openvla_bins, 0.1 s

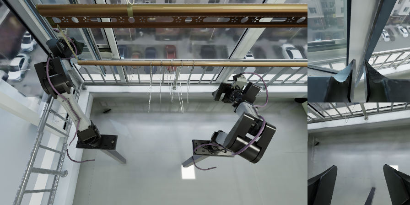R 382 -50 898, -18 -49 85, 97 8 24, 82. L -449 -362 969, 26 -81 52, 96 16 -23, 14. Camera 857, 0 -46 -89

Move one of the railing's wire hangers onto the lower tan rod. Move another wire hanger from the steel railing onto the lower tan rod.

128 131 139 129 125 128 225 129 133 137 127 131 128 62
